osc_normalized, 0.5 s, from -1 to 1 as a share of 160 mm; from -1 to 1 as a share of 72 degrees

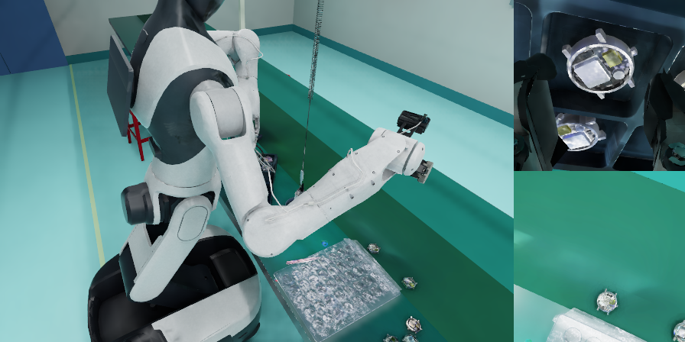R 453 -440 361, 73 32 -60, 40 -92 0, 120. L 200 49 34, 1 0 -100, 35 94 0, 43. Camera -228 -853 886, 36 69 -62, 88 -47 0

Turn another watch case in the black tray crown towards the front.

[0.000, 0.000, 0.000, 0.000, 0.000, 0.000, -1.00, -0.002, 0.002, -0.062, 0.001, 0.001, -0.002, 0.31]
